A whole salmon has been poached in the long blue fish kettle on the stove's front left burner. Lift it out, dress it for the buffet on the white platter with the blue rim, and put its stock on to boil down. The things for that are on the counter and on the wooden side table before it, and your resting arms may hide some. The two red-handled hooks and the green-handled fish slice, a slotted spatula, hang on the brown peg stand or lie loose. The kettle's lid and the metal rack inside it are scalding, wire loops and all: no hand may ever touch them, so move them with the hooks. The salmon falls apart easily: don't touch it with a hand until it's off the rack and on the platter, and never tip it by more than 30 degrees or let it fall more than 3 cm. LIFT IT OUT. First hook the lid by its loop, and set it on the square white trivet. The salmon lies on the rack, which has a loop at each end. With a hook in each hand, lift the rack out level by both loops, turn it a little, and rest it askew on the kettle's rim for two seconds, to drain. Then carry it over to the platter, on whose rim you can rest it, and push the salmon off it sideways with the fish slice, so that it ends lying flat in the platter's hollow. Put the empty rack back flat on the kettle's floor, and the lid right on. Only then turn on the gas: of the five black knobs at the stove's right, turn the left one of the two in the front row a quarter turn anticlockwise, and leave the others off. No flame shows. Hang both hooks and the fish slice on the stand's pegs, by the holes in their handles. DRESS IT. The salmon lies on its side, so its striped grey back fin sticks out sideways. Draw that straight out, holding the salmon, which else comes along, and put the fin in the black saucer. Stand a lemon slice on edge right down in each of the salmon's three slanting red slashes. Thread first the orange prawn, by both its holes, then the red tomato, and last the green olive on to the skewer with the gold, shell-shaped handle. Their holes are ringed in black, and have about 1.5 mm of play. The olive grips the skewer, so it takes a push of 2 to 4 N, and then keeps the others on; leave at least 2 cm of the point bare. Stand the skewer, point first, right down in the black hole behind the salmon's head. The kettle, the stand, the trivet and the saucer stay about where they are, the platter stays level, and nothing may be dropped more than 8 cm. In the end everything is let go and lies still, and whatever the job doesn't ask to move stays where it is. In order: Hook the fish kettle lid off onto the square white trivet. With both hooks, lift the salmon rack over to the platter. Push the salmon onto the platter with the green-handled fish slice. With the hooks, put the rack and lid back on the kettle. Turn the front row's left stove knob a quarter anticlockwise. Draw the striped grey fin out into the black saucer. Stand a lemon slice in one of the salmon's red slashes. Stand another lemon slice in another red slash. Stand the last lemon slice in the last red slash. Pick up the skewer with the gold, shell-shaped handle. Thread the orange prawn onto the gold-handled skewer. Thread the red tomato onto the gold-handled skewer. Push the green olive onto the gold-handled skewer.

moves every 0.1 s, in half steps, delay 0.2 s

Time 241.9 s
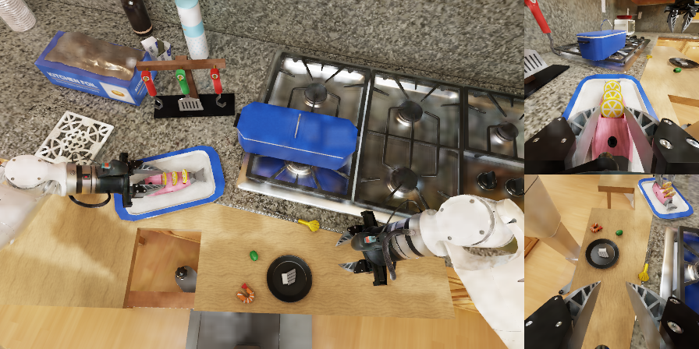C566 R540686280448585497494500600042e600630208 L430704334584550519522501402037e370633248

L498508498
L496508498
L498508498
L496510496
L500500500500500500490
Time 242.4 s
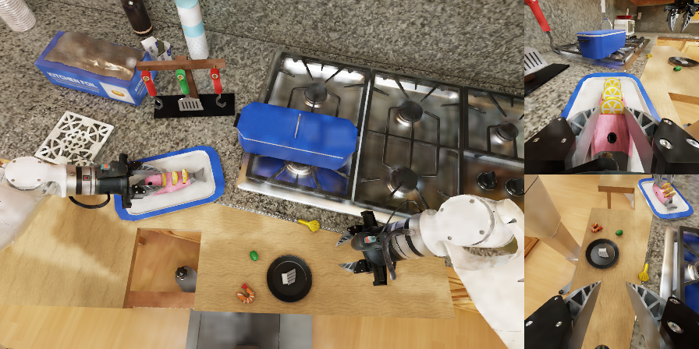C566 R540686280448585497494500600042e600630208 L429705334585549519522501402037e371633249

hold
hold
hold
R491510520500510504491 L500502500500500500514
R482520541500520506491 L500502500500500500514
R477530551498526506494 L492488498500500500510
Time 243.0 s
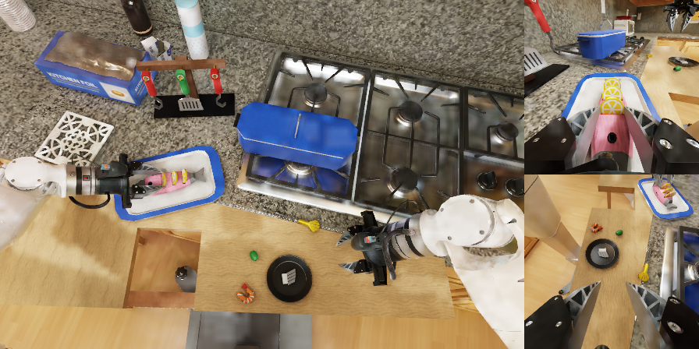C566 R540686281447585498496499600040e600630208 L429705334585549519522501402038e370633249

R475530555500526506500 L486476497
R480528547500522506500 L484472497
R479528549498524506500 L487466491502506500500
R477530555498528506500 L487458483504512502500
R480528547500524506500 L487458489506510502500
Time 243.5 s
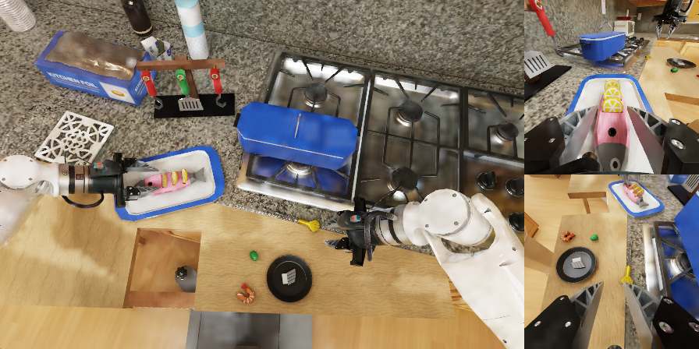C566 R534692294443581511517499598033e599628212 L426702333585550518521501402049e370632247

R486536535500518504500 L507476480510520503500
R487546527498514504500 L526492467514530505500
R495532512498506502500 L538496464514536505500
R500512502 L538496462514536505500
L538498464514536505500
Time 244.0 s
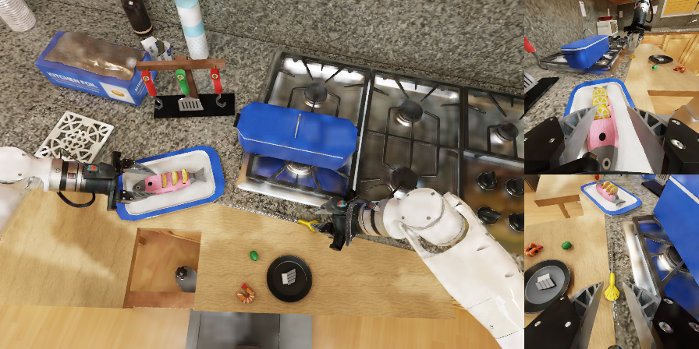C566 R529701305442579521534500594033e598626217 L428696326585552506502509400049e370630247

L538498462514536505500
L540496464514536505500
L538496462514536507500
L540498462514536507500
L540496462514538505500
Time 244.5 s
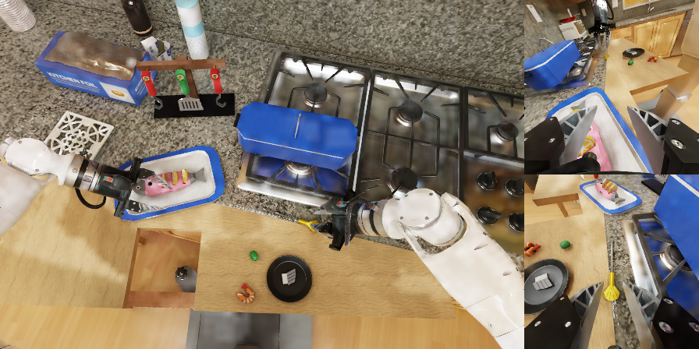C566 R529701305442579521534500594033e598626218 L437697317581557486470520407049e373628252

L538498462514538505500
L538496464514536505500
L540496462512536505500
L540496460512538507500
L538498460514538507500
